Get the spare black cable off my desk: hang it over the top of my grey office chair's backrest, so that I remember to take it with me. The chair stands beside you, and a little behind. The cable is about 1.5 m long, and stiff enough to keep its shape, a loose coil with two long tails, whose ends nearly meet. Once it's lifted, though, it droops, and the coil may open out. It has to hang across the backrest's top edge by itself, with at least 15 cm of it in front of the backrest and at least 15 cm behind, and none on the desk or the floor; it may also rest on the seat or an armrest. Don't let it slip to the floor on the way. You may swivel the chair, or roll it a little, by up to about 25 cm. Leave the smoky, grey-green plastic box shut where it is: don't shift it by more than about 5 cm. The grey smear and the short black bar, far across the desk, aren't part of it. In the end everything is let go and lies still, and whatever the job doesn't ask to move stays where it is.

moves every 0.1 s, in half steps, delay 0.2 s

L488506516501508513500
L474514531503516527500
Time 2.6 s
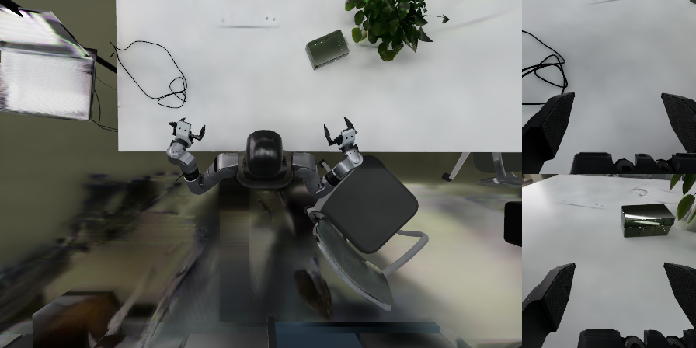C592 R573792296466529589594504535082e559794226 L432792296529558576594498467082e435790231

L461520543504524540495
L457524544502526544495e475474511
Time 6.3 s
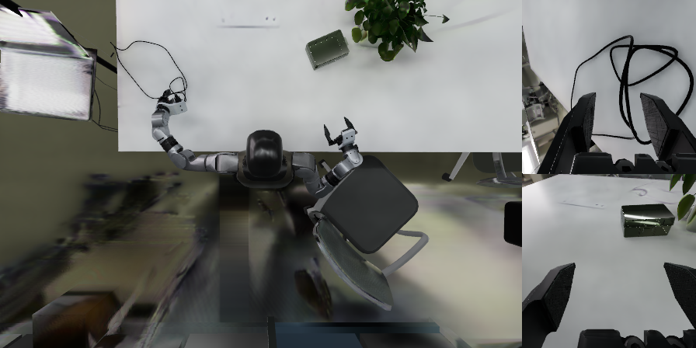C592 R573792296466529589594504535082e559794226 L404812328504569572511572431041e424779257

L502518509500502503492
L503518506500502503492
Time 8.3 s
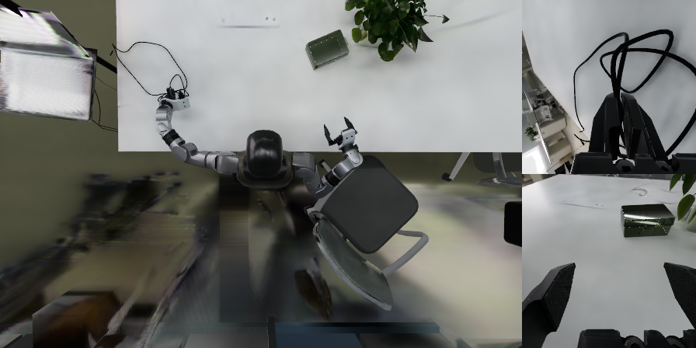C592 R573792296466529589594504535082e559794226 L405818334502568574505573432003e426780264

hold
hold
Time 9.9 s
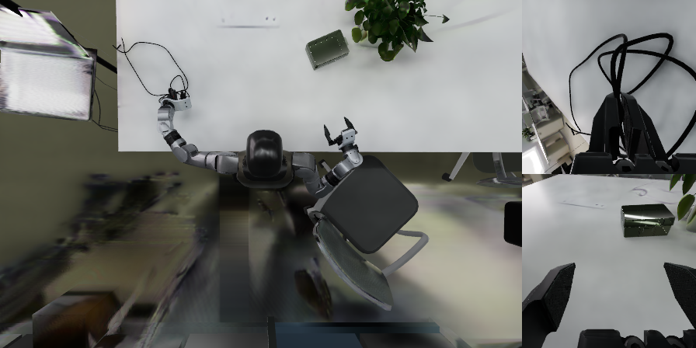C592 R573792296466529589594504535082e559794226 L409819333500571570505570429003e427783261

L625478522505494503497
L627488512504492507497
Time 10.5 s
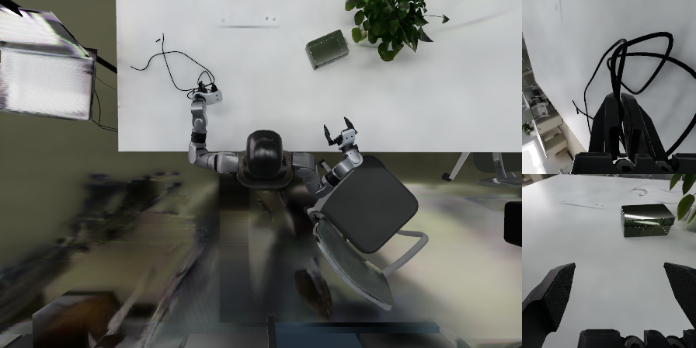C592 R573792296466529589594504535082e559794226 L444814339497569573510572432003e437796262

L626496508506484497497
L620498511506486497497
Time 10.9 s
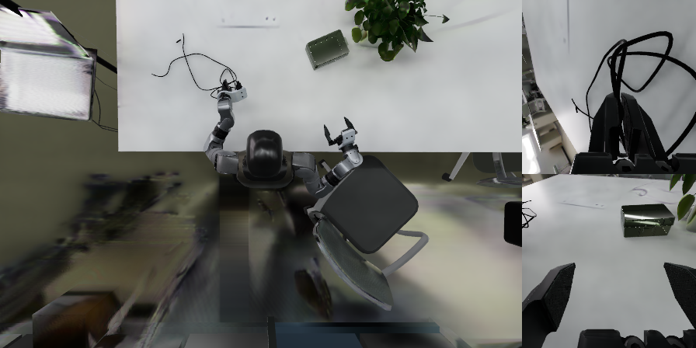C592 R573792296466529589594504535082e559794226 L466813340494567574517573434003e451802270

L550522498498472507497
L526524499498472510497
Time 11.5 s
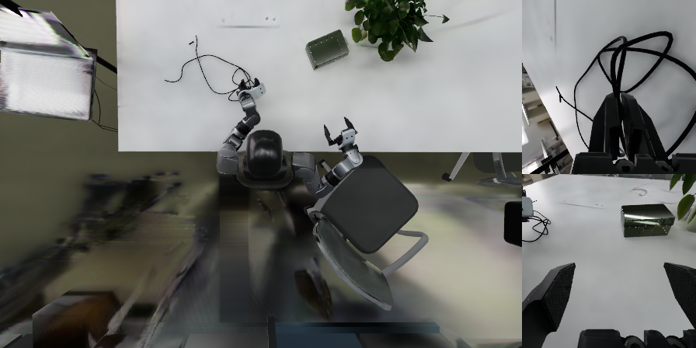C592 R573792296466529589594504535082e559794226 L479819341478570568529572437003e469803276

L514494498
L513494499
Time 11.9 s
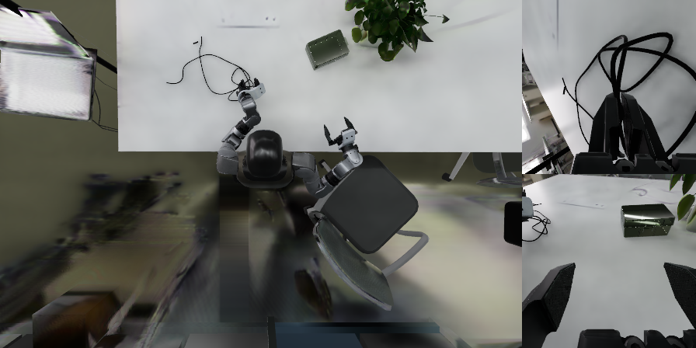C592 R573792296466529589594504535082e559794226 L479819341477569569529573438003e468803276

L504494502
L504496502
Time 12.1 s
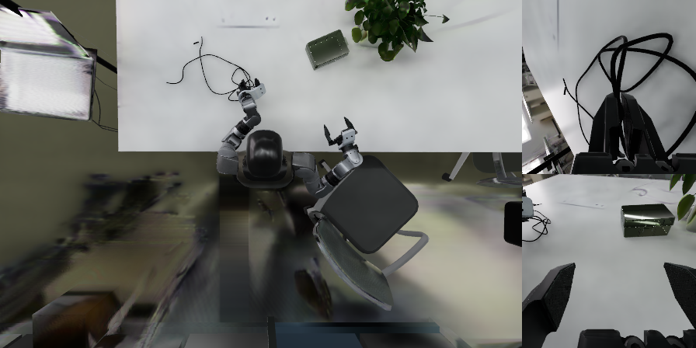C592 R573792296466529589594504535082e559794226 L479819341477568569529573438003e468803276

hold
hold
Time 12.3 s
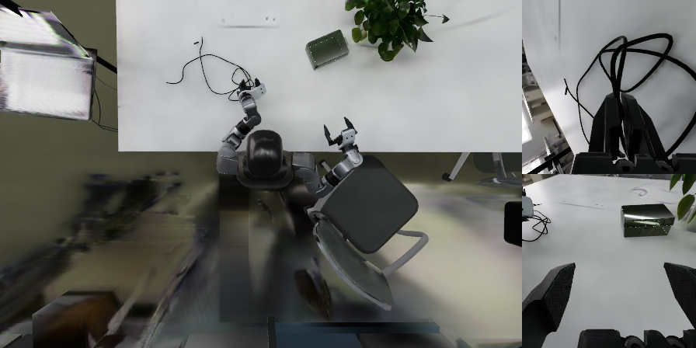C592 R573792296466529589594504535082e559794226 L479819341478568570529573438003e468803276

hold
hold
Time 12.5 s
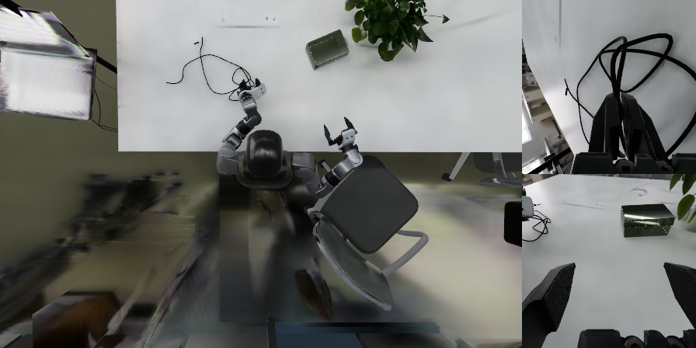C592 R573792296466529589594504535082e559794226 L480819341478568570529573438003e468803276

L499500501500500500538
L499500501500500500538
L500500500499500499527
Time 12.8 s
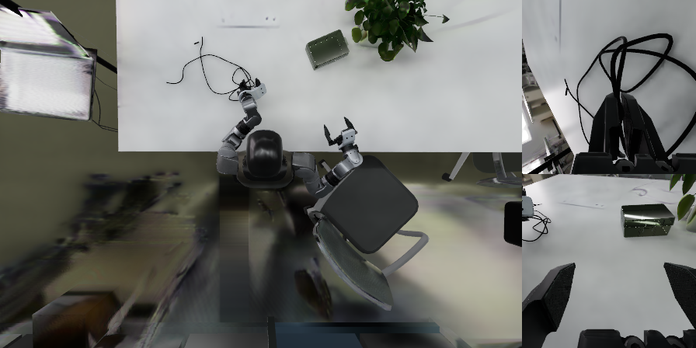C592 R573792296466529589594504535082e559794226 L480818341478568570529573438014e468803276

L499500499497500500508
hold
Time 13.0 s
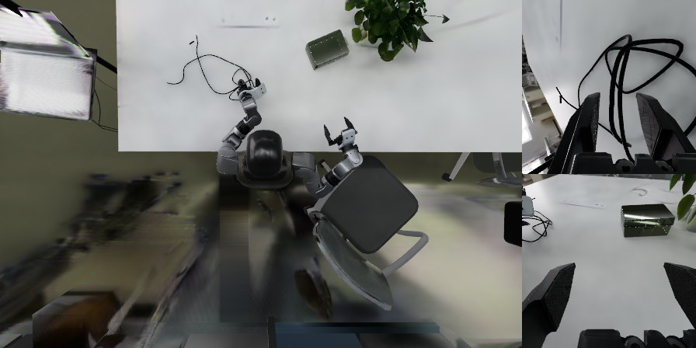C592 R573792296466529589594504535082e559794226 L480818341478568570529573438040e468803277

hold
hold
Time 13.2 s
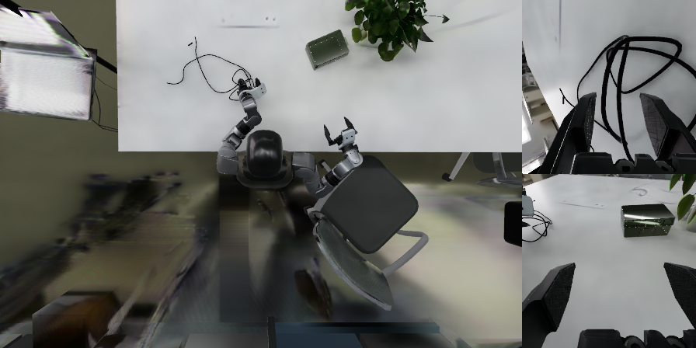C592 R573792296466529589594504535082e559794226 L480818341478568570529573438040e468803277

R472504520505486493500 L506496492502506496500
R444510542508470488500 L512492484500514492500
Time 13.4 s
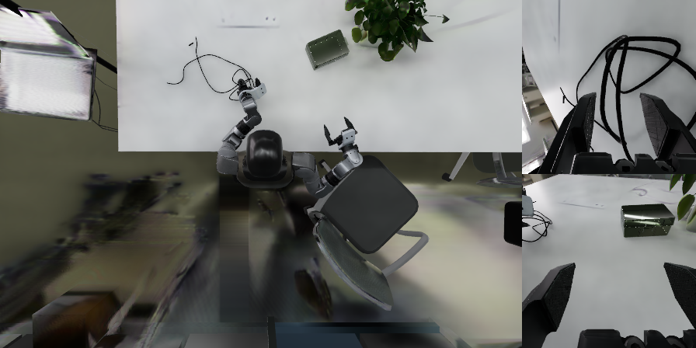C592 R573792296466529589594504535082e559795227 L480818341478569569529573438040e468803277

R419514557511458482500 L517484474501522486500
R410518559512454481500 L521478470499526484500
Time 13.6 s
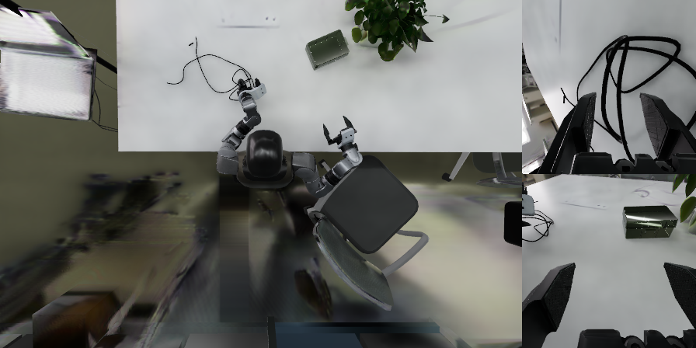C592 R569792299460527587591501541082e559796229 L480818340481568571529573438040e467803276

R405520559512452478495 L520468466502530482500
R403520557512450478495 L517462466505532482500
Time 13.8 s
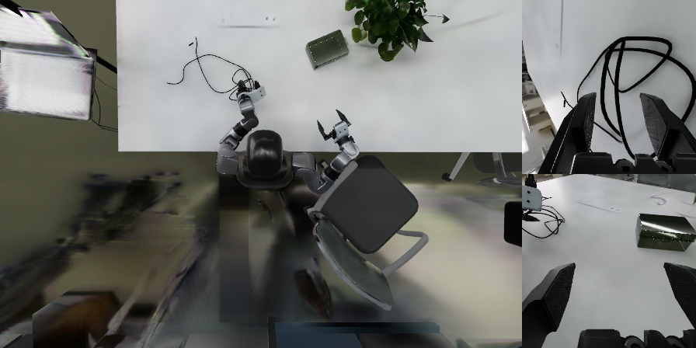C592 R562794304450527582584494553082e560797232 L481816338489568572527572436040e464804274

R402522556511450477495 L505450461511534482500
R401524554511450477500 L495440461515532484500
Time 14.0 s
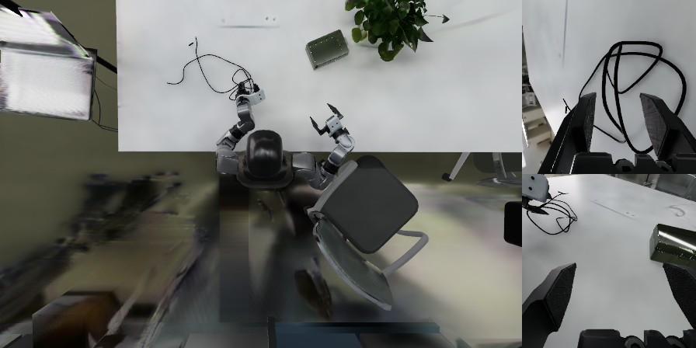C592 R553795310440527575575486565079e562798237 L482812335499567574525572435040e459804272

R401524554511452477500e520498573 L463436471519524488500
R402524553510452475500e517494582 L439438483519516494500e410468465
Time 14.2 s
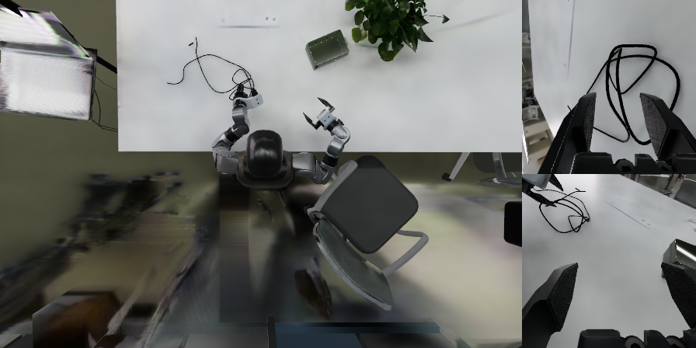C592 R545796315431529566563478575077e563799244 L481807331508564576521574436040e454803270

R401524551510452472495 L415454496514500504500e418464469
R401526551510454469495 L405470502507488507500
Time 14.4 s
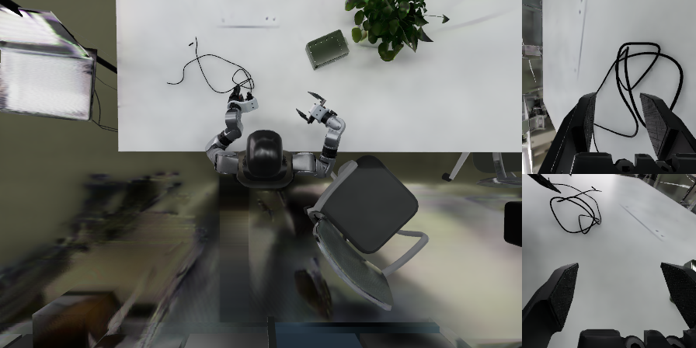C592 R537798320424532557549471582076e565799251 L475802330513559580519578440040e446801267

R401528549510456467495 L394488504499478511500
R400528547509456465500 L385494504494476514500
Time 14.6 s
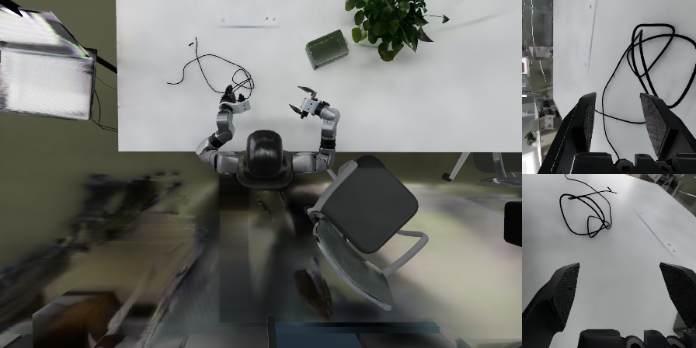C592 R528799325420537547534464587072e565798260 L467799330509557582518580443040e440798264

R400522544509458462500 L384498500491474514500
R398520546509460459500 L381500497489472512500
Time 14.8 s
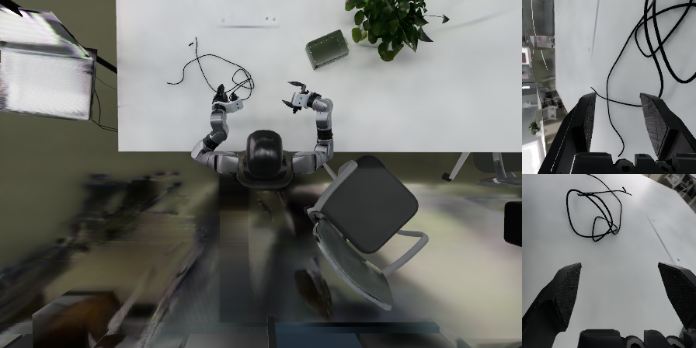C592 R519801330418543538519458589070e563796269 L458798330501558582518580443040e436795262

R400518539509464457495 L383498487489472512500
R403518536508468455495 L385496480489472512500
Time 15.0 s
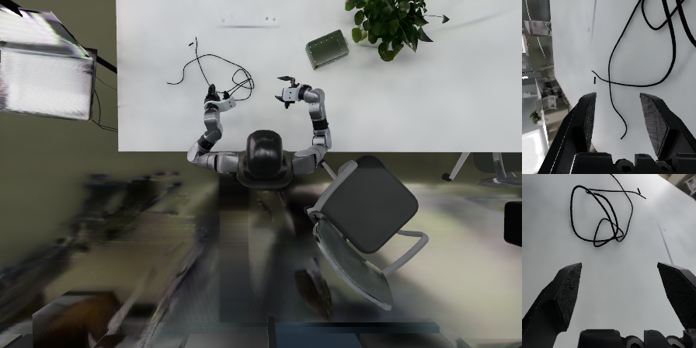C592 R510802334419551529503454588070e560793278 L448798330493560579519579442040e433792259

R409518525505472452495 L391492469491472511500
R415520520505476452500 L397490463491472511500
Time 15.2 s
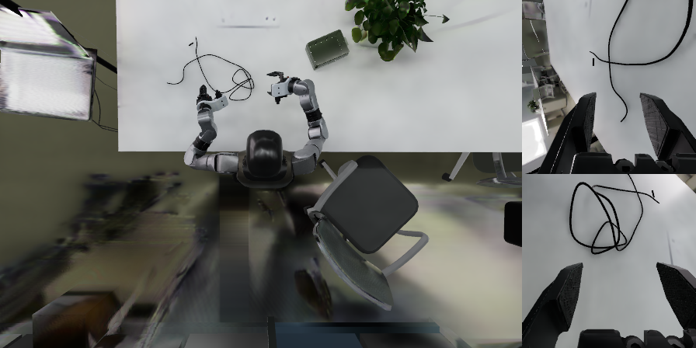C592 R503803337422558524491452587067e556790285 L441798329486562577519578441040e431791257

R427520512505480452500 L407484457492474510500
R434520511505484455500 L416480454491474508500
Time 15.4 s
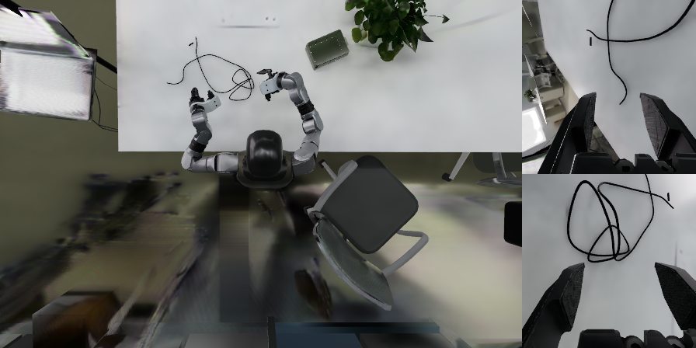C592 R493804339431570517473453584064e548784293 L430798325476564573522577440040e429788253

R461512508504490469500 L445482469494482505500e484472477
R487504506504496486500 L470488484498490504500e489480488
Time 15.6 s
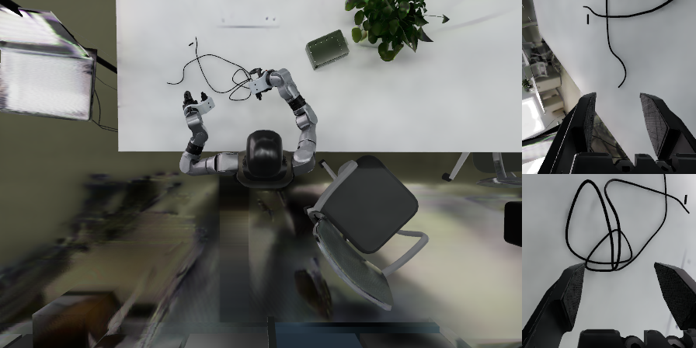C592 R488806340438577515465456583064e543781295 L425798322471565570523576439040e428786251

R500494506504498496500 L486496494
R493486504 L489496497
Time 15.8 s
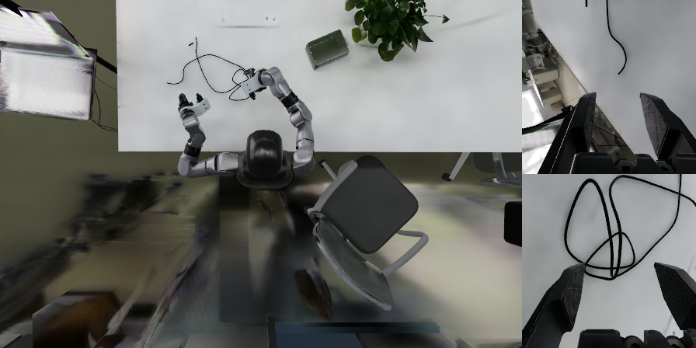C592 R485809340445583513459460582064e538778297 L421796320467566568524575439040e427784249

R493486504 L489498497
R494486505 L489498497
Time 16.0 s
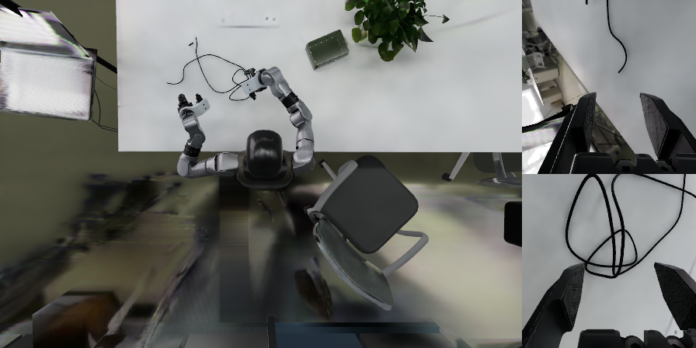C592 R485809340445583513459460582064e538778297 L421796320467566568524575439040e426784249

R494486503 L492500497
R496490501 L495500497
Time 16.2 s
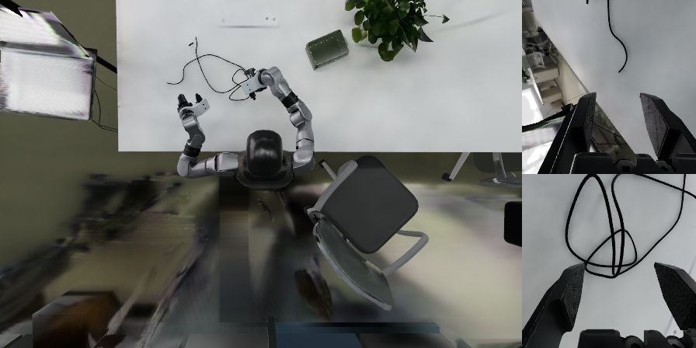C592 R485808340445583514458459581064e538778297 L421796319467565568525576439040e426784248

R496494501
R499496501
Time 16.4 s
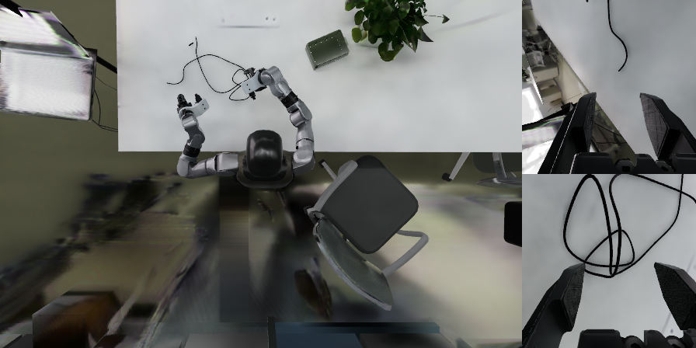C592 R485808340445582514458458581064e538778297 L420796319466565568525575439040e426784248

hold
hold
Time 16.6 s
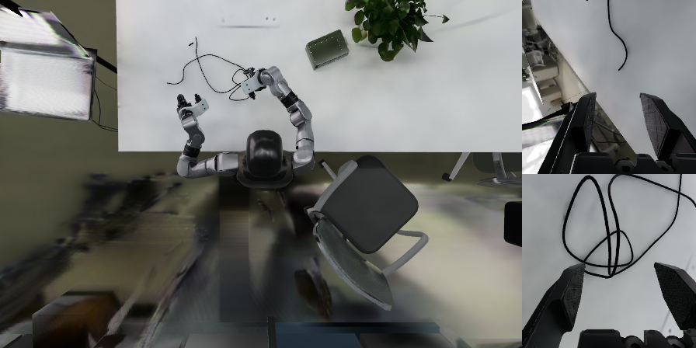C592 R484807340445582514458458580064e538778298 L420796319466565567525576439040e426784248

hold
R495522507508502488481
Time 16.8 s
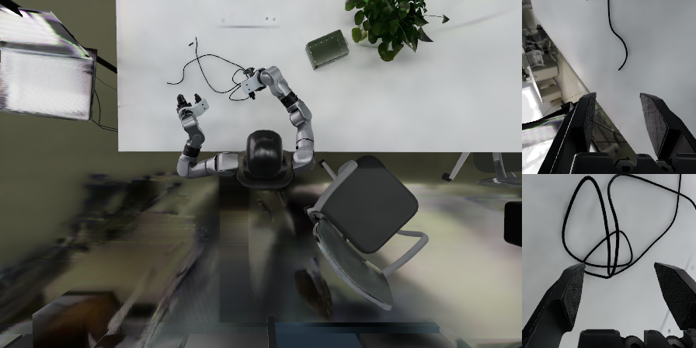C592 R484807340445582514458458580064e538778298 L420796319466565567525575439040e426784248

R489540512512504478481
R494538514511504479490
